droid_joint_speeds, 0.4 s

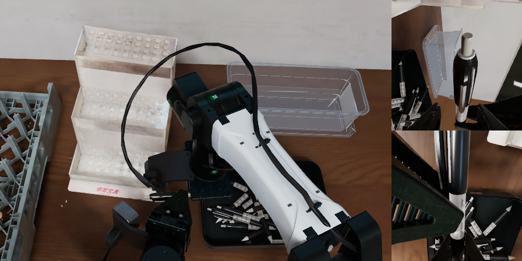R joints 26 111 101 -81 0 -69, 330 -97 168, -2 -1 -100, 100 8 -2, 9. L joints -59 102 35 55 -38 -102, 314 -61 161, 93 -34 -17, 18 1 98, 29. Camera 2 -7 879, 53 -10 -84, -4 -100 9

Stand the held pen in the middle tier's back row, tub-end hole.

[0.01, 0.01, 0.00, 0.00, 0.00, -0.01, 1.00, 0.00, 0.00, 0.01, -0.01, 0.00, 0.00, 0.74]
